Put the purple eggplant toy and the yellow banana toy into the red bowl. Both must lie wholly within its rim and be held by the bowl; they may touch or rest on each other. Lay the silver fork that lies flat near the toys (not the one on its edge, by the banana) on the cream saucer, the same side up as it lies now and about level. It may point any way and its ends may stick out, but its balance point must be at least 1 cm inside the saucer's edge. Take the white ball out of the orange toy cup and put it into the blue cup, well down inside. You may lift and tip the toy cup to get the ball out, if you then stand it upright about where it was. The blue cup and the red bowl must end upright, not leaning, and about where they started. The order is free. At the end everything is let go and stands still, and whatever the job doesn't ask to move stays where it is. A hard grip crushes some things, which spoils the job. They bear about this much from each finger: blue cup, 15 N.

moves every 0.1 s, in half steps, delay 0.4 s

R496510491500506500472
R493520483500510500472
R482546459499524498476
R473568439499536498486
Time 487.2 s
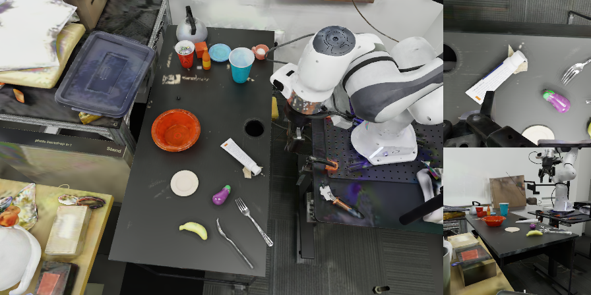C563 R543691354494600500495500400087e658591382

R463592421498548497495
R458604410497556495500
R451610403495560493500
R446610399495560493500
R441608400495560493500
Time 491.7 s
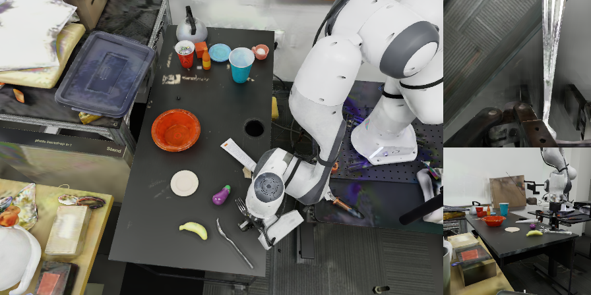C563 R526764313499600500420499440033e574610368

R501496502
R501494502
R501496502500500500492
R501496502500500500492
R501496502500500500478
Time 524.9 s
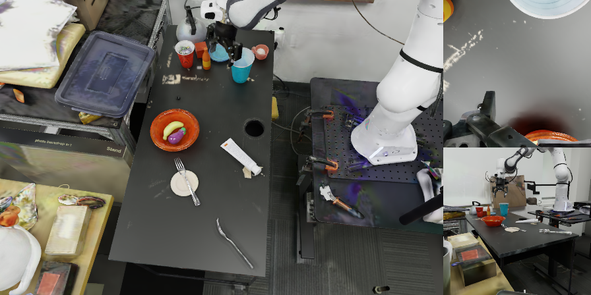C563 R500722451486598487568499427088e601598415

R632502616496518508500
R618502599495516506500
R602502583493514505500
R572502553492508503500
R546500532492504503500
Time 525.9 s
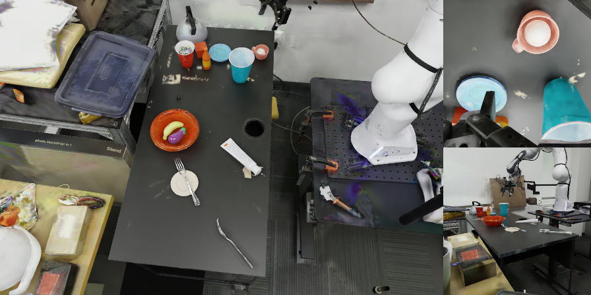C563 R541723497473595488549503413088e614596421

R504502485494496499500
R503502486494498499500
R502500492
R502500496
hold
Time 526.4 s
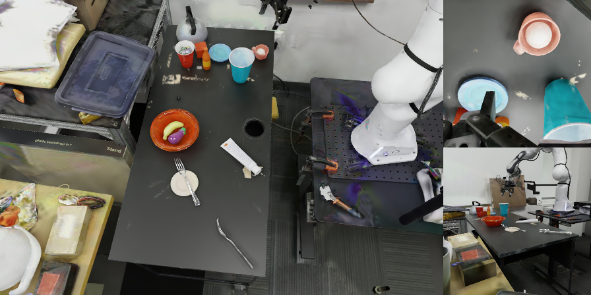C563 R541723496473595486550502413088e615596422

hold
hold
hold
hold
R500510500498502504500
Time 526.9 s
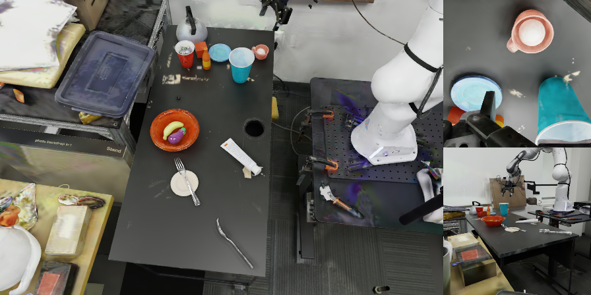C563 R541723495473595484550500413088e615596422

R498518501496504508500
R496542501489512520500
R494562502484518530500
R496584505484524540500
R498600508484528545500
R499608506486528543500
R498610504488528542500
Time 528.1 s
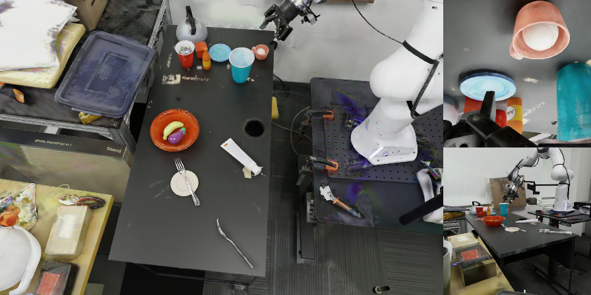C563 R540743494437574478532499405088e621608440

R489548505504504499500
R496532505505504497500
R502522506505502497500
R503514505505502494500
R504512502505502494500
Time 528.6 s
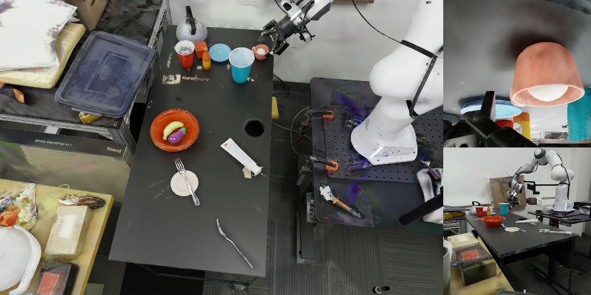C563 R537757493431569478529498404088e624619450

R506512501505502494500
R506514498504502495500
R507512495503502493460
R505510494501502494460
R504508492501500497460
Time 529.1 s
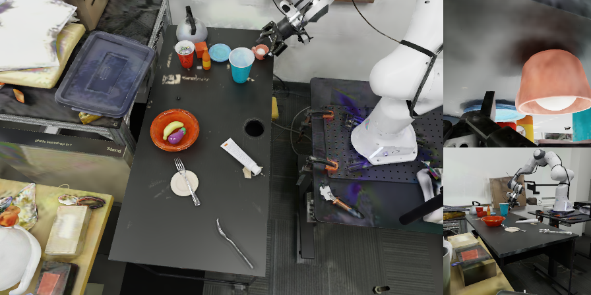C563 R537758495431569479529500404088e624621451

R505504494501500497460
R506500498499500498460
R507500500500500500460
R507500500500500500460
R507500500502500499460
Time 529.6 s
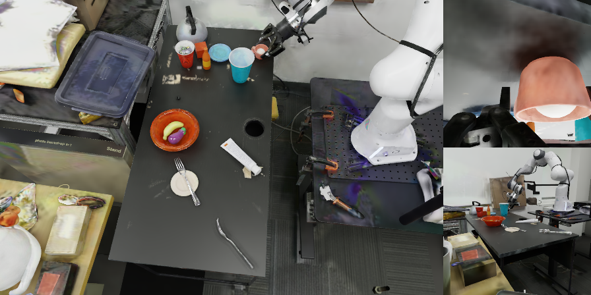C563 R536759494432571480528500404059e623621451

R506500498
R506500498
R506500498
R503500498
hold
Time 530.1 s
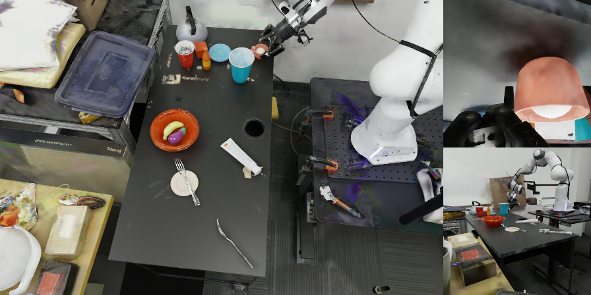C563 R537759494432571481528500404059e623621451

hold
hold
hold
R497486495499500496490
R495472493502500492490
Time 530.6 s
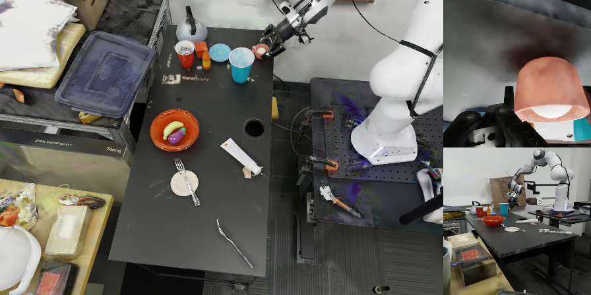C563 R537759494432571481528501404059e623620450

R488438486504498481490
R482402481505498472490
R479370476508498466490
R480350470509498460490
R485348464511498456490
R492352460512500453490
R491376448513500448490
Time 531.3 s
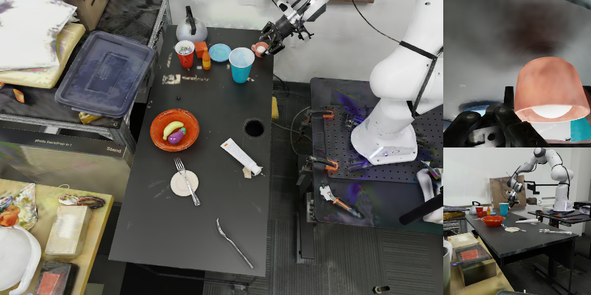C563 R535752493439578482529501404059e619612443

R493400440514500442490
R490436432514500435490
R487462431516500431490
R487480434519500429490
R483486444522500429490
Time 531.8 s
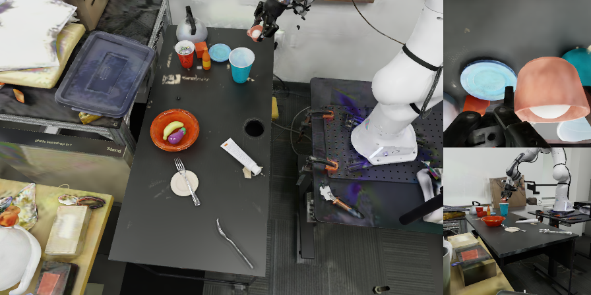C563 R530727487465593491533503406059e611597421

R482488459525502427490
R482490474530504426490
R483500497531506425490
R485512513533506424490
R488522528533508427490
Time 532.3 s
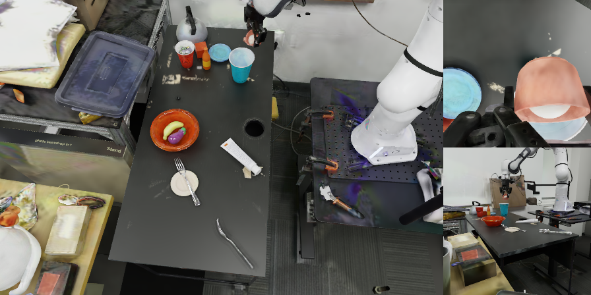C563 R526721470507600503538500408059e604595410

R489526537533508431490
R489526541530508438490
R489524541529508444490
R488518539528508449490
R487512538527508455490
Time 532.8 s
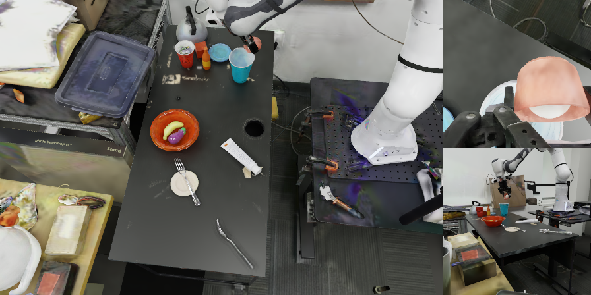C563 R526720464549585519540498408059e590602412

R488508535526506463490
R488506532523506470490
R491502530520506477490
R492498527518506480490
R494496526517506486490
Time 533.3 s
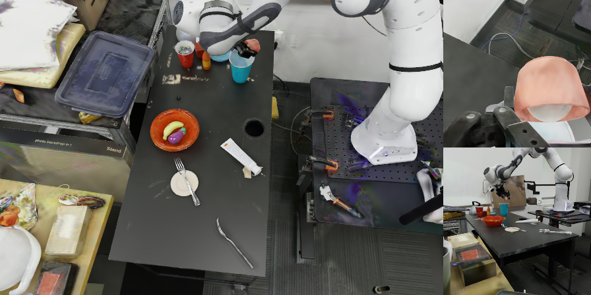C563 R526724466571564528539496408059e575616414

R495496525515506490490
R497496524514506493490
R497496524513504494490
R499496523514504495490
R498498518511504498490
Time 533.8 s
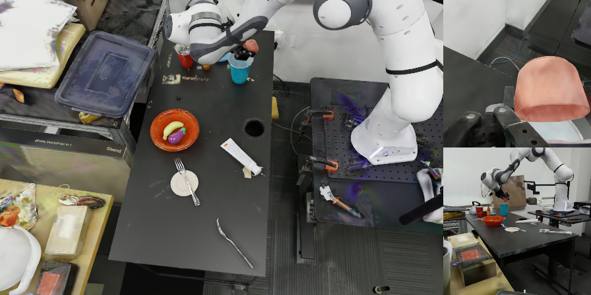C563 R525725467577556530539496408059e568623414

R498502511506504498490
R497502507
R498500501
hold
hold
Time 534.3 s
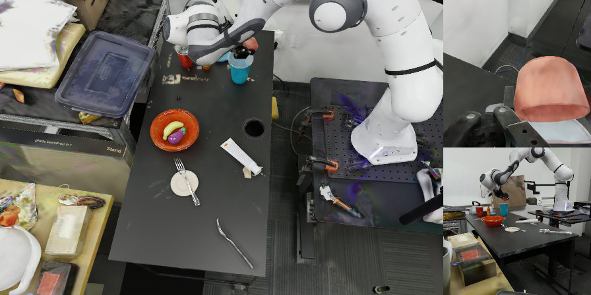C563 R525724469579553531537499407059e567625414

hold
hold
hold
hold
hold
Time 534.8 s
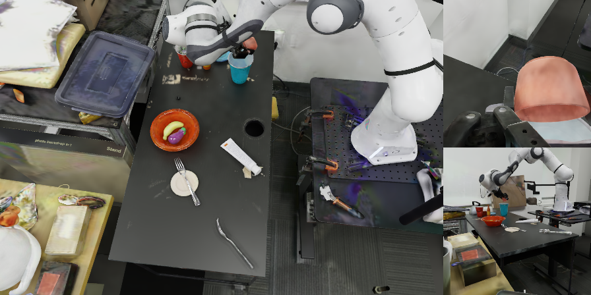C563 R525725470579552531537500407059e566627415

hold
hold
hold
R502496499498498508490
R502494499494498516490
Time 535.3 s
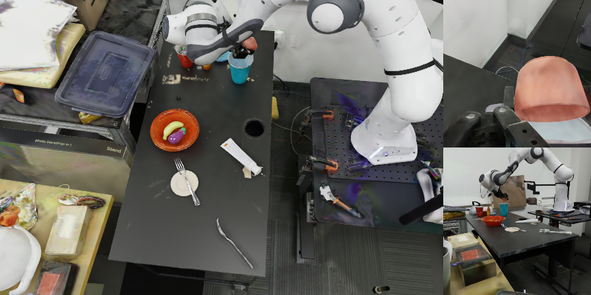C563 R525725470579553531536500407059e568625416

R500490500485498539490
R502488499477500559490
R505482494469502575490
R514472488464502585490
R523472494463500588490
R530476499464500590490
R540490516468500587490
R546500532469502586490
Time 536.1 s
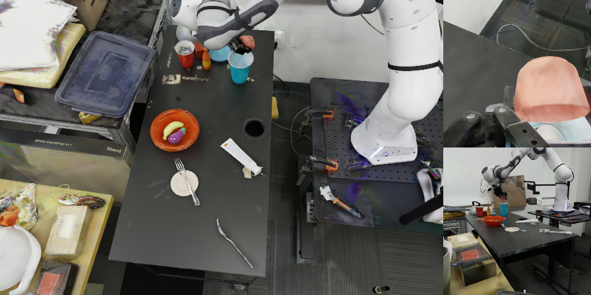C563 R521723471557579523536501407059e580613417

R547508548473504584490
R545510559477506583490
R539522565480506581490
R537534569484506579490
R531566563487506569490
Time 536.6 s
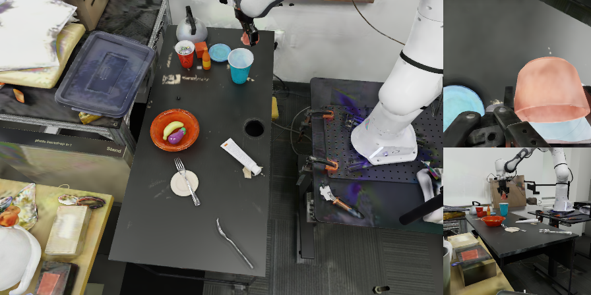C563 R526722476507600499533497406059e603597415

R526596562490506563490
R517620556493504553490
R509634552494504548490
R503626551495504539490
R497612556498504536490
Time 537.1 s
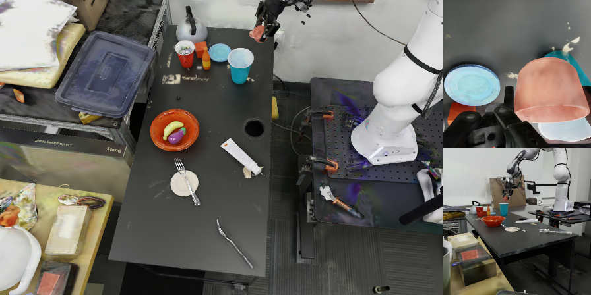C563 R534729485460590484530497405058e612597422

R494592555499506530490
R492576552501506526490
R492556544502506521490
R491540537502504518490
R490530531503504512490
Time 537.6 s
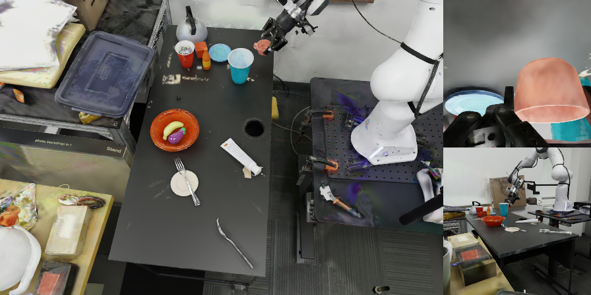C563 R539750489440577478530497405058e617609439

R491526526504502509490
R492518524505502507490
R496514522503504505490
R497510521503504505490
R497508521503504505490
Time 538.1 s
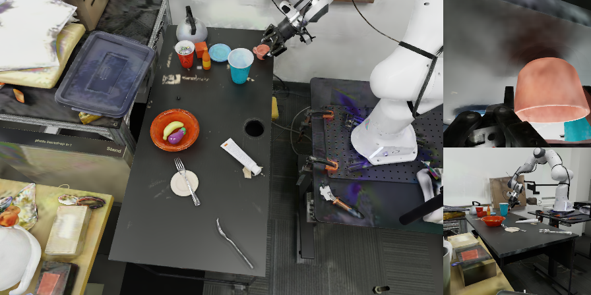C563 R538758492434572478529498404058e620617448

R499508520503504505490
R499508520503504505490
R501510519
R502510513
R503508508
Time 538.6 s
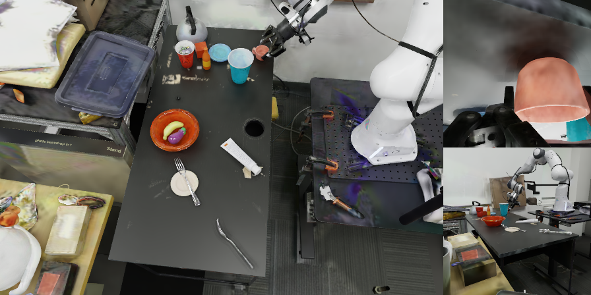C563 R538759492434572478529498404058e620618449

R502504503
R503504501
R504504499
R504504499
R503504498501498497529
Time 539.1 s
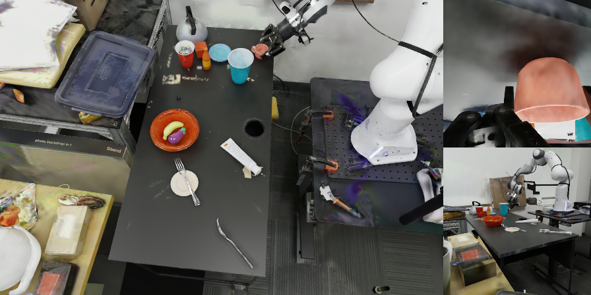C563 R537759495432570480527500404058e620620450

R503504498501498497529
R503504498501498497529
R501500497501498497521
R496496498502498499512
R494494499
R497494499
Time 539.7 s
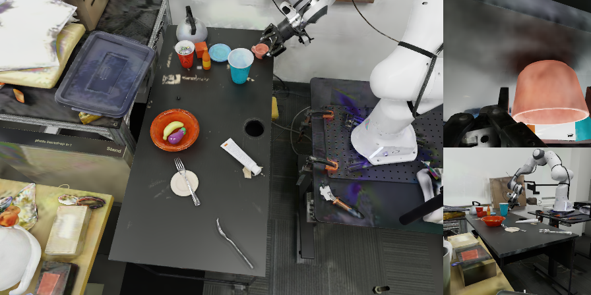C563 R538760495432571480527500404075e620620450

R500496500
R503496501
R503496501
R503496501
R503496501
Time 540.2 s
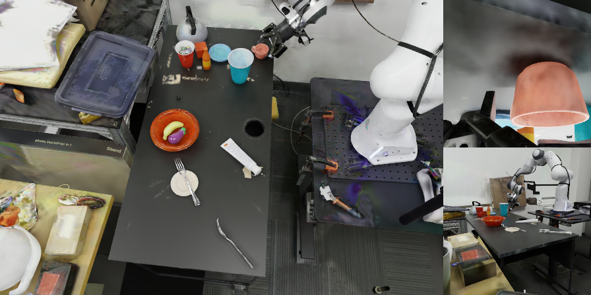C563 R537760494432571480528500404087e620620450

R502496499
R507482500501500497500
R512466499499502496500
R519426499503502486500
R528392495503502479500
R520364477507502461500
R509348460511502449500
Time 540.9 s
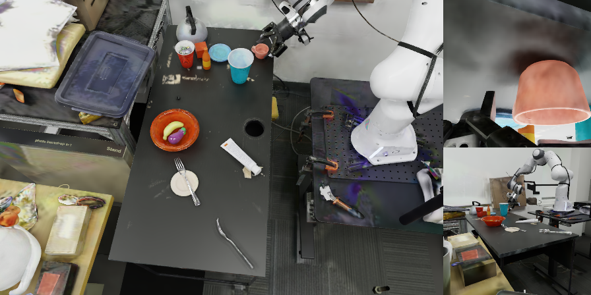C563 R537759495433571481529501404087e619619449

R492350438513502438500
R479358427517504433500
R477372426519508432500
R479384430520510433500
R488406440516510441500
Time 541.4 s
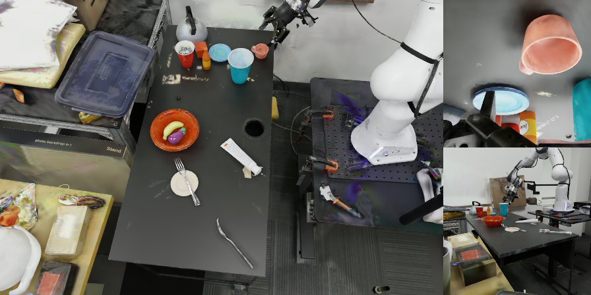C563 R538738496450585485531501405087e616604433

R497422453511510449500
R505446472507510461500
R505464487504508471500
R509484496499508481500
R510498500497506488500
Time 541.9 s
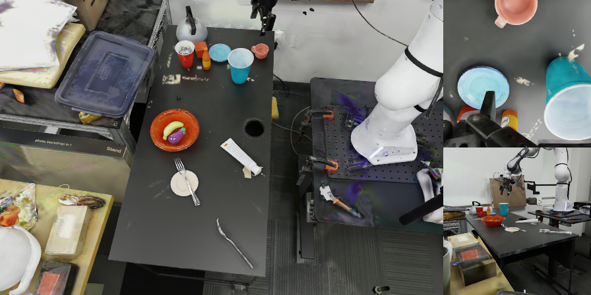C563 R530715483488599499531503405087e610593411

R512504504494506492500
R511506502495506493500
R508506502495504493500
R504506499495504493500
R503506501495504496500
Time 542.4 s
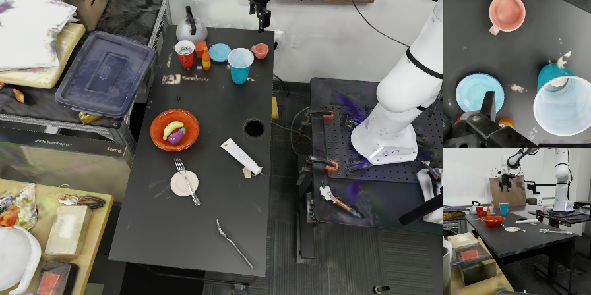C563 R530710481498600502530503405087e610591407

R498506501
R497506502
R497506502
hold
hold
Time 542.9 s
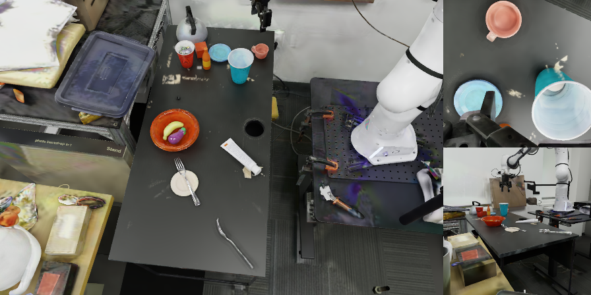C563 R531710481500600501528501404087e610592408

hold
R501496497
R501496497
R501498497
R501498497
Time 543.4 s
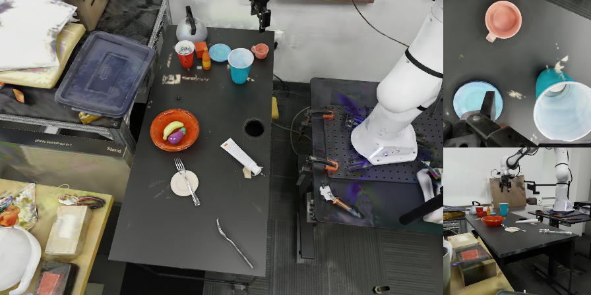C563 R531711482501600500528500404087e609592409

R501498497
R501498497
R501498497
hold
hold
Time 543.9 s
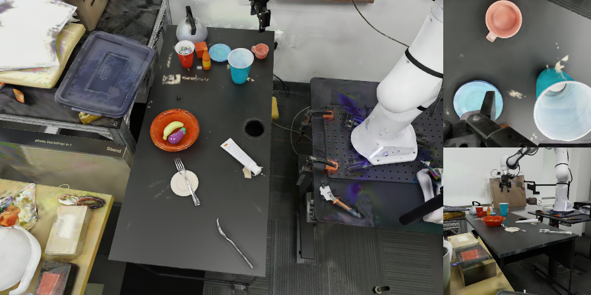C563 R530711482501600500528500404087e609592409

hold
hold
hold
hold
hold
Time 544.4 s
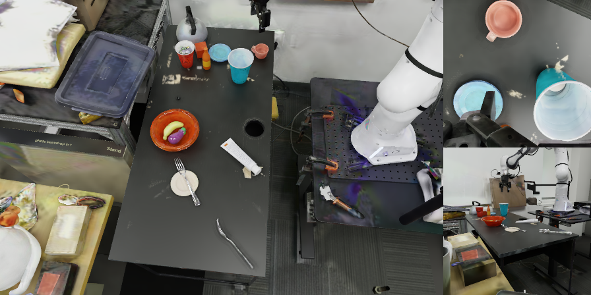C563 R530711482501600500528500404087e609592409

hold
R502500496
R503500498
done
